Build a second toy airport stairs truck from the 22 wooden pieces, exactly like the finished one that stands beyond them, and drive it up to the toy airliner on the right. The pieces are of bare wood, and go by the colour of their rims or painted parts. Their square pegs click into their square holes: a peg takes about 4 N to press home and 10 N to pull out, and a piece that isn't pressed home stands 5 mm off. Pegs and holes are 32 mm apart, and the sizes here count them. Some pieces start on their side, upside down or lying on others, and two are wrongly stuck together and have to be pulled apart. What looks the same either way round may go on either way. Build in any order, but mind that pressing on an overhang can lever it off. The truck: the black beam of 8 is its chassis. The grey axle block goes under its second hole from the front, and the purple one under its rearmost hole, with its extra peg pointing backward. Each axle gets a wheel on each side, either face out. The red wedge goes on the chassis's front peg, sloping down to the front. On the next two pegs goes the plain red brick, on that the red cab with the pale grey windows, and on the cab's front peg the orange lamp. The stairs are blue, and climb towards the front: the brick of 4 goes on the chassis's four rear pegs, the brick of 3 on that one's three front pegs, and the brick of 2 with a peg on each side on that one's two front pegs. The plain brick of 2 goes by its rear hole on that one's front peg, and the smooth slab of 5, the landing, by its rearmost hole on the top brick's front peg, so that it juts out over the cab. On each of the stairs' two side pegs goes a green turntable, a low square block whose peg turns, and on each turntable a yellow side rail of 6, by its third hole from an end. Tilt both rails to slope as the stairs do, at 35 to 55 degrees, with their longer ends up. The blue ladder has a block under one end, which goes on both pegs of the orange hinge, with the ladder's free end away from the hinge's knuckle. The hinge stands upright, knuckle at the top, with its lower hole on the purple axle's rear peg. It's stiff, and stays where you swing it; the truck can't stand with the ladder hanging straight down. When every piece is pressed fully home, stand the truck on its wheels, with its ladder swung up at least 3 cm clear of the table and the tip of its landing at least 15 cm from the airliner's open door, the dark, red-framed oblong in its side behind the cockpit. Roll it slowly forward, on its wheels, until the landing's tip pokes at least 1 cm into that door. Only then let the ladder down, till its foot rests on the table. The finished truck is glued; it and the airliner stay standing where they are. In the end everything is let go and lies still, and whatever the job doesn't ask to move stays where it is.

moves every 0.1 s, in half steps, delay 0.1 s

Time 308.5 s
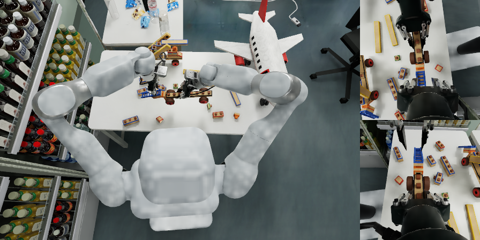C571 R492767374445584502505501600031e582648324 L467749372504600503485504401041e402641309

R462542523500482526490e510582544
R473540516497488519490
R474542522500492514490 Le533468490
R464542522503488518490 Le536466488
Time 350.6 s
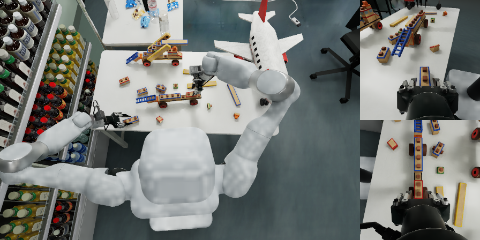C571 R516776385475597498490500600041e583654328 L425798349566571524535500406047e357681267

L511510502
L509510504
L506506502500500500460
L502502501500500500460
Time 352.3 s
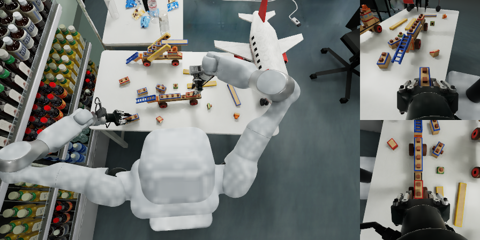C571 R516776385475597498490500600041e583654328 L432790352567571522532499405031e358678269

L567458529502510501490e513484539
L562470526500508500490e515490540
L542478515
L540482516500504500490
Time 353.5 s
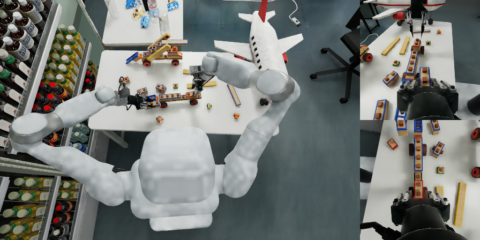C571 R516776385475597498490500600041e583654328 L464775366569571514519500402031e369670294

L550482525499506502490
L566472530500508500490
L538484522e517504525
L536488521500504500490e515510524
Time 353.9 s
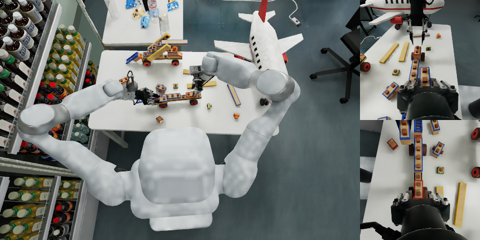C571 R516776385475597498490500600041e583654328 L474771371569571511516500401031e375668301

L545486522500506500490
L553480525503506499490
L541486521500504500490
L520494513
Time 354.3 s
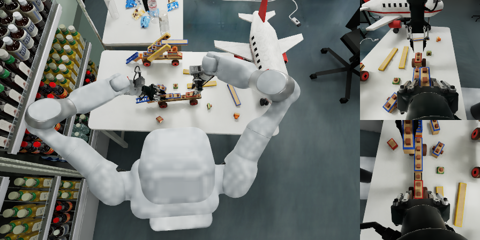C571 R516776385475597498490500600041e583654328 L482769374570571509513500401031e379668306

L515506510
L513516509500502500490
L517516506
L513512509
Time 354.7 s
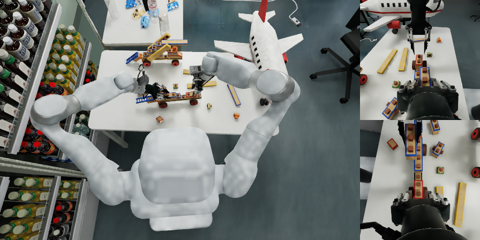C571 R516776385475597498490500600041e583654328 L486770376570571508511499401031e382669310

L512510508
L510508506501502498490
L510508506
L510508506
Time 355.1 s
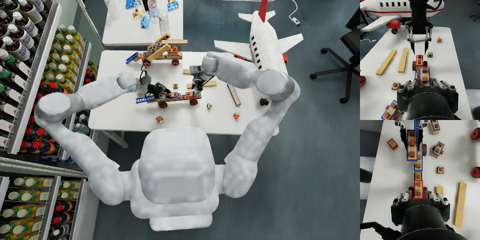C571 R516776385475597498490500600041e583654328 L488772377570571507511500401031e384670312

L508506505
L502502504
hold
hold
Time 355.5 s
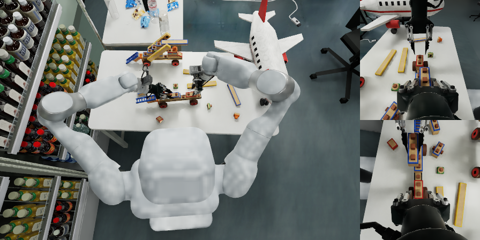C571 R516776385475597498490500600041e583654328 L489773378570571507510500401031e386671314

hold
L506498513
L510498521500502500490
L510498518
L506500516
L506500513
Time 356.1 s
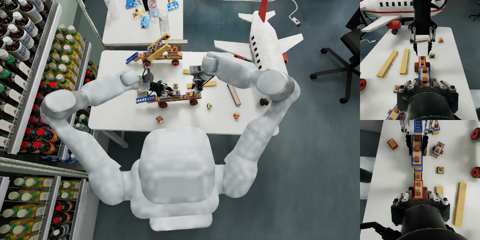C571 R516776385475597498490500600041e583654328 L490773381570571507510500400031e387672316

L506502506
hold
L500506500
L500506500
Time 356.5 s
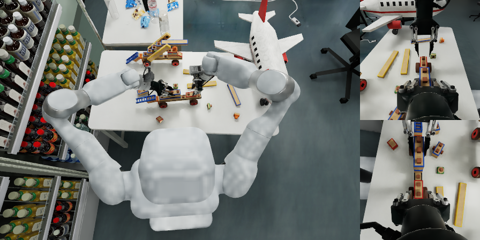C571 R516776385475597498490500600041e583654328 L491773382570571507510500400031e388672317

L500508500
L500510500
L500512500
L498512499
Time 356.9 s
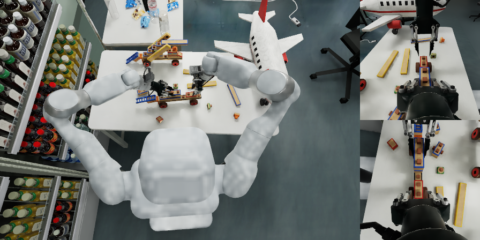C571 R516776385475597498490500600041e583654328 L491775382570571507510500400031e389673317

L498508499
L497504501
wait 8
L499510497499500502490
L496520495498498503490
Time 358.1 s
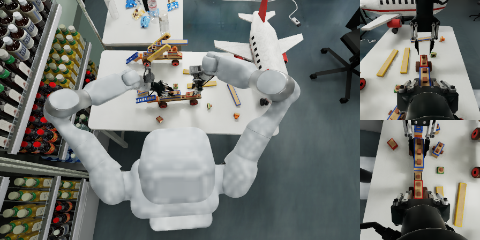C571 R516776385475597498490500600041e583654328 L491776383570571507510500400031e389673318

L495528492
L490534489497500505490
L489534488496500507490
L488528490497500505490
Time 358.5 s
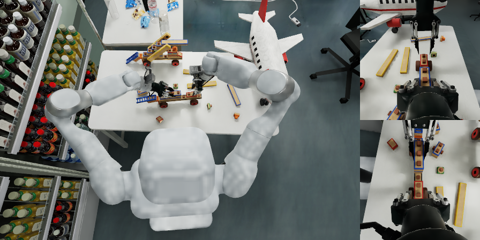C571 R516776385475597498490500600041e583654328 L492778383570571507510500400031e389674318

L488524490
L488524490495500504490
L488524490495498504490
L493508496498498503490
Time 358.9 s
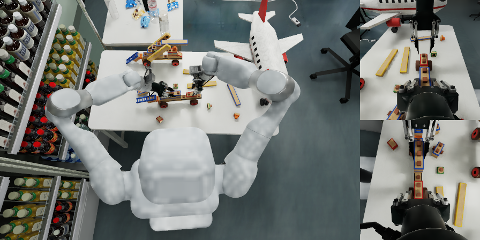C571 R516776385475597498490500600041e583654328 L492778383570571507510500400031e389674318

L497492501500498500490
L497494501
L498496499
L500496500
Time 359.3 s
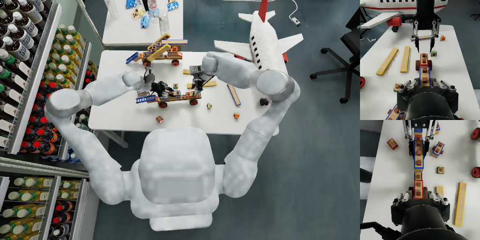C571 R516776385475597498490500600041e583654328 L491778383570571507510499401031e389674318

L500496500
L502496501
L502496501
L502496501
L503496499
L503496499
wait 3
L500500500
L500504500
L500504500500500500514
L501504498500500500511
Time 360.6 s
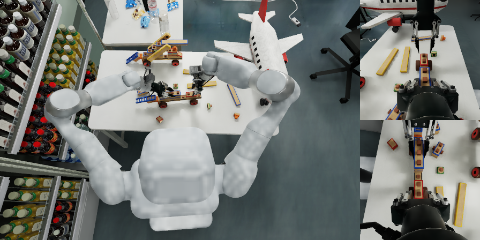C571 R516776385475597498490500600041e583654328 L491777382570571507511499401032e389674318

L500502500500500500510
L498506496
L498506496
L498506496
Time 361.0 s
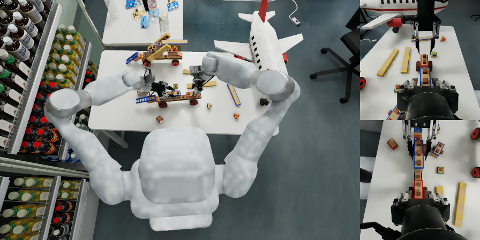C571 R516776385475597498490500600041e583654328 L491777383570571507511500401041e389674318

L497506498
L488496497
L481486497
L464466496
L454454494
L438466496500498504507
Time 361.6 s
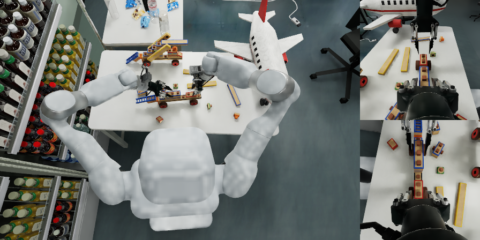C571 R516776385475597498490500600041e583654328 L485771382570571507511499401041e385671313

L431484493498494506507
L435494489498494506505e461504461
L437502488498494506500e459512460
L437504488498494503500
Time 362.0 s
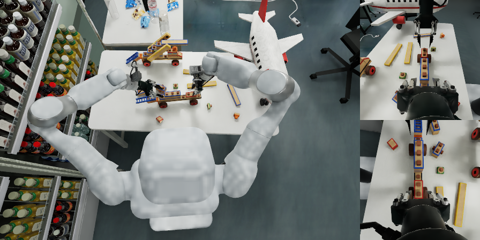C571 R516776385475597498490500600041e583654328 L472770380566574509515499401047e378670306

L430510486498494503500
L452508493
L453508496498496503500
L440508497498494506500
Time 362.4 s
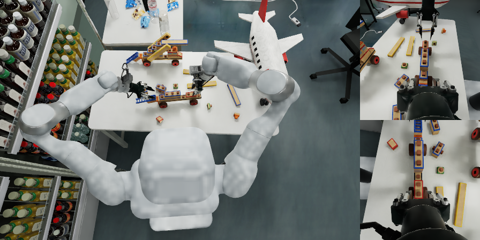C571 R516776385475597498490500600041e583654328 L461771378565576510517498402047e372671299

L422512500498490506500
L451508499500494504500e478514474
L451508509500496504500e483516482
L443508515498494503500
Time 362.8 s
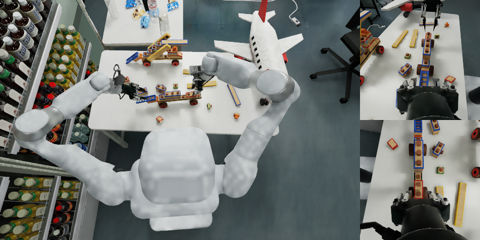C571 R516776385475597498490500600041e583654328 L449773378561578512521498402047e369672294

L427512522500492504500
L451508514500494504500
L454508520500494504500
L444508528500494504500
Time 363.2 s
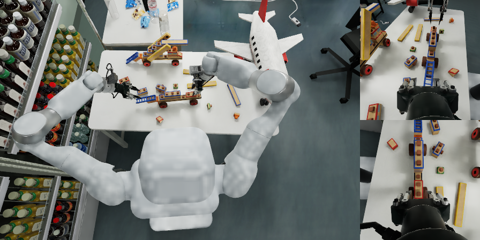C571 R516776385475597498490500600041e583654328 L439774382559580514526498403047e368674293

L429512537498492506500
L453510525498494503500
L457510530500494504500e501516510
L450510537500494504500e505518515
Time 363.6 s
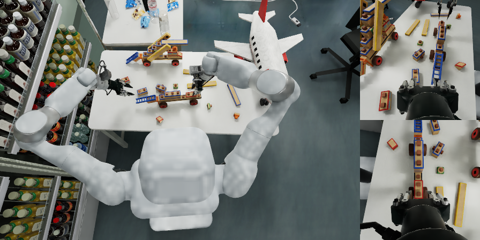C571 R516776385475597498490500600041e583654328 L428776387556581516530498405047e368675295

L439508547500492504500
L460506533500494504500
L461506535500494504500
L454508542498494503500
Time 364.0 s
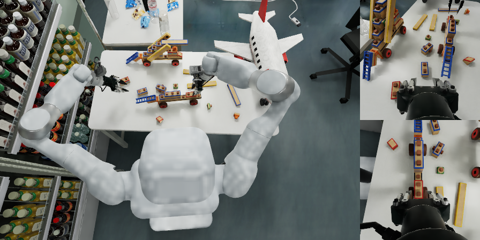C571 R516776385475597498490500600041e583654328 L419778394553583518534499406047e370677298

L442510553500492504500
L460508536500494504500
L463508536500494504500
L459510542500494504500
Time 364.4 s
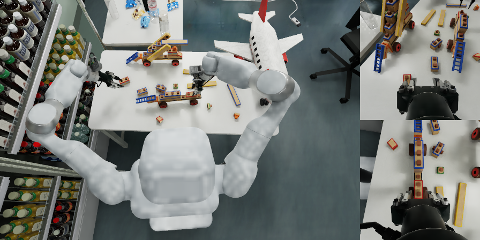C571 R516776385475597498490500600041e583654328 L411779402550585519537499407047e373679303

L452512545500492504500e518530531
L460510536501494503500e514530523
L476518530501496503500
L489524524499496502500
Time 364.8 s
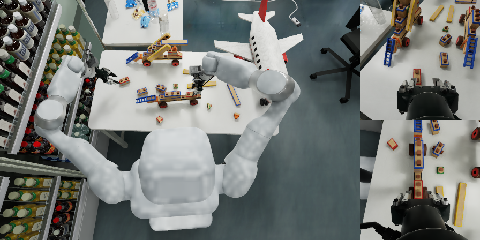C571 R516776385475597498490500600041e583654328 L403782409547586521541500409047e376683308

L498524518
L496518514
L497514512501498503500
L498512511
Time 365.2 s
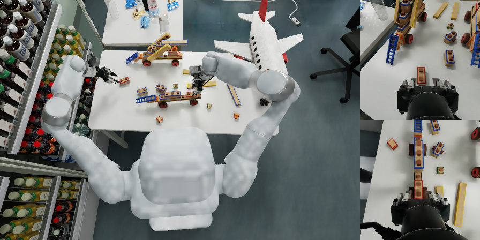C571 R516776385475597498490500600041e583654328 L402786413546586521542500409047e379687312

L499512509
L499514509
L498512511500498500500
L500506507
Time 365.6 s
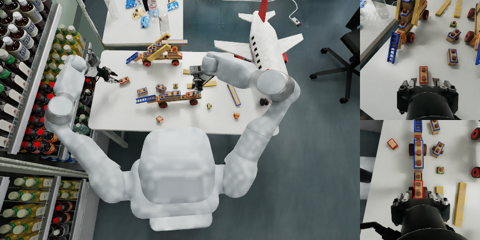C571 R516776385475597498490500600041e583654328 L402788414545587522543500410047e381688314

hold
hold
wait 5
L509520504
L517534506
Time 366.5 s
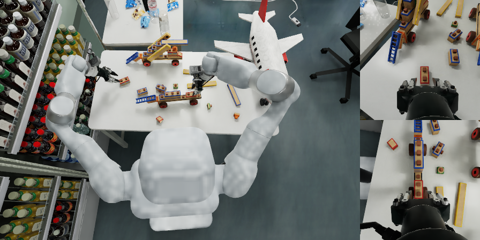C571 R516776385475597498490500600041e583654328 L402789415545587522544501410047e382689314

L518530502
L512522503
L510522506
L513524506
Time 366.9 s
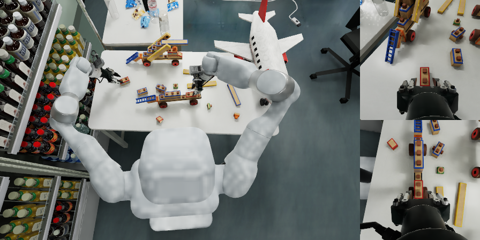C571 R516776385475597498490500600041e583654328 L405795416545587522544500410047e384692317

L509520504
L507514504
L505514503
L507512504
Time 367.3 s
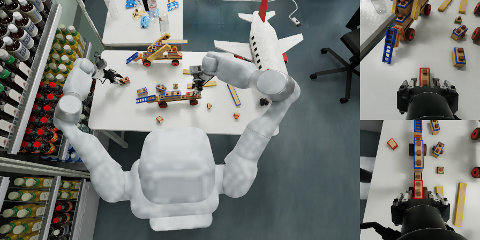C571 R516776385475597498490500600041e583654328 L407799417545587522543500410047e385695318

L508514503
L508512503
L504506500500500500460
L502500501500500500460
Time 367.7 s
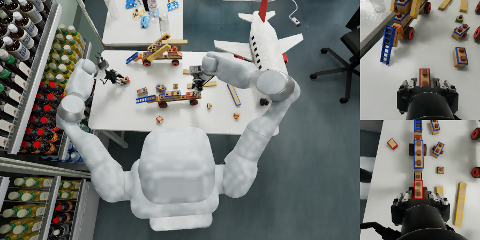C571 R516776385475597498490500600041e583654328 L408801418545587522544500410037e386696319

L500500500500500500463
L500500500500500500470
L500500500500500500470
L500500500500500500470
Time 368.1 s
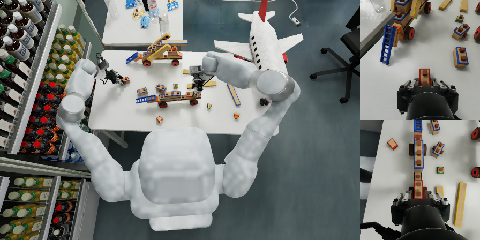C571 R516776385475597498490500600041e584654327 L408801418545587522544500410031e386696319

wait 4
R519478503 L500476500
R538458503 L500454500500502500490
R558472509 L506434499500506500490
R567502507 L513430494499506502490
R572518503 L519428493500506500490
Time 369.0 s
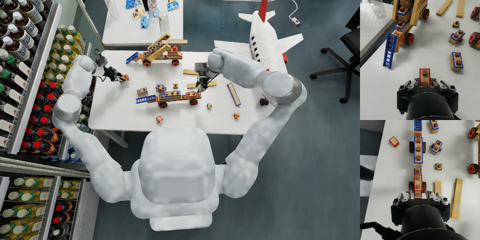C571 R524771386475597498490499599041e588652324 L409792418545587521542500409031e385691318

R569518507e541522484 L523428491500506500490
R567518507e540526485 L525432487499506502490
R563520505 L532432487500506500490e484468480
R540512504 L520458491e486486484
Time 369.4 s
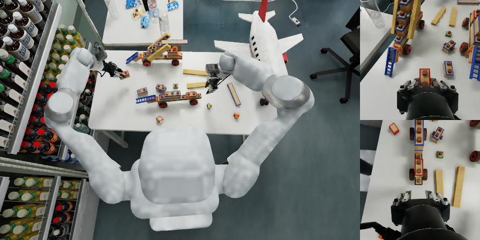C571 R538775387475597498490499599041e595656321 L414776415545587518538500408031e383682315

R518506502 L531464489501504498490
L545464481500506500490
L560452481502508501490
L537470486
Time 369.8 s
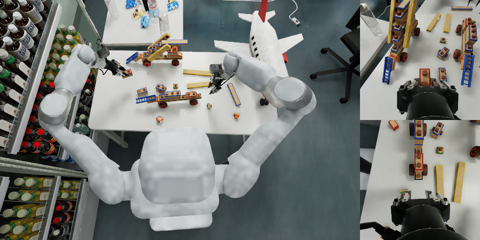C571 R541776387475597498490499600041e596656320 L422769413546587517536500407031e381678312

L541480484
L552484479500504500490
L571476474500508500490
L546482484
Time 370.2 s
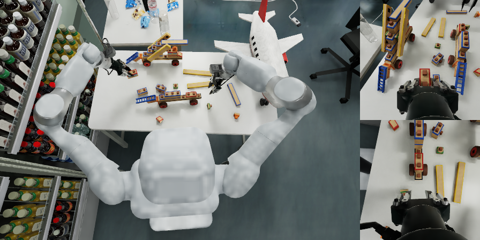C571 R541776387475597498490500600041e596656320 L432765409546587516533500406031e380674310

L549488484500506500490e495502497
L556492479e495504497
L577488473499506497490
L549492479499506497490
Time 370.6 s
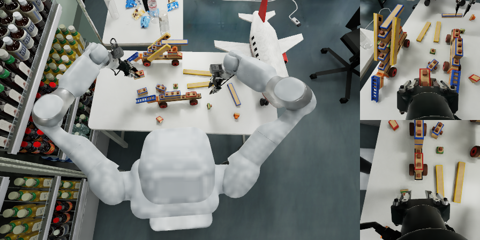C571 R541776387475597498490500600041e596657320 L441763406546587515531500405031e380674310

L547494483500506500490
L557496482502504501490
L577492473500508500490
L548494481500506500490
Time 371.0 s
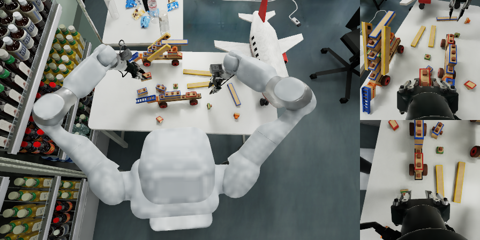C571 R541776387475597498490500600041e596657320 L452763403547587514528500404031e381673311

L547496483501504498490
L556498479500504500490
L573498471500508500490
L550498482
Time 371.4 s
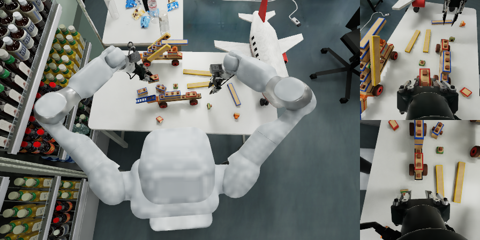C571 R541776387475597498490499600041e596657320 L465762398548587512525500403031e384671313

L545500481
L556502479500504500490e523480512
L577502469498508499490e533476519
L542500482500506500490
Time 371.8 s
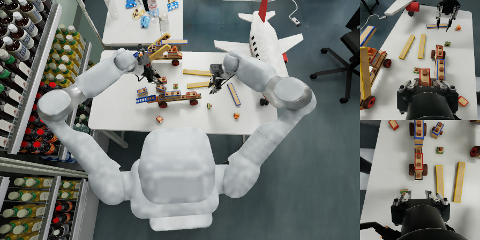C571 R541776387475597498490499600041e596657320 L475762395549587511523500403031e387670315

L540502483502504501490
L553502480502504501490
L575500468500508500490e539480520
L546500480e532474513
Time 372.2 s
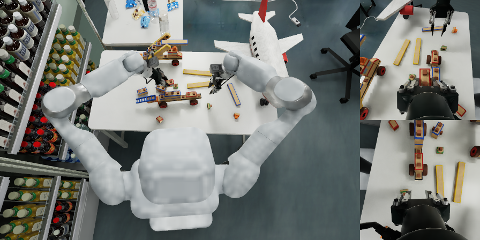C571 R541776387475597498490499600041e596657320 L487762390549586510519500402031e392667318

L540502483499506502490
L551504483
L571504474500506500490
L546502480e533478512
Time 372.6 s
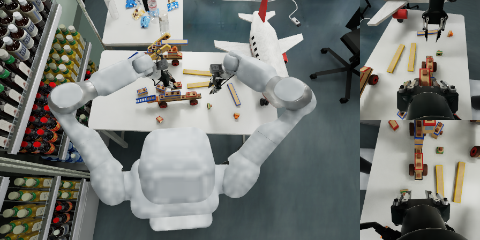C571 R541776387475597498490499600041e596657320 L498762387549587508516500401031e399664321

L545506481500504500490e538474510
L549510484502504501490
L559510474500506500490
L543508480
